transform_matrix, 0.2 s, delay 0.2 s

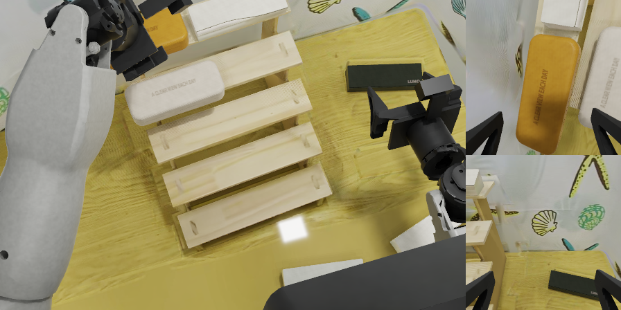R 457 -250 307, 95 0 -32, 1 -100 2, 89. L 615 133 380, 42 -21 -88, -89 -28 -36, 82. Camera 162 101 1119, 30 -8 -95, -25 -97 0
right matrix: 0.320 0.008 0.947 0.457 0.023 -1.000 0.000 -0.250 0.947 0.022 -0.320 0.307; gripper: 0.089
left matrix: 0.172 -0.890 0.423 0.615 -0.938 -0.279 -0.207 0.133 0.302 -0.361 -0.882 0.380; gripper: 0.082

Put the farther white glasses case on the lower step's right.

left matrix: 0.263 -0.806 0.530 0.572 -0.896 -0.407 -0.175 0.131 0.357 -0.429 -0.830 0.371; gripper: 0.090
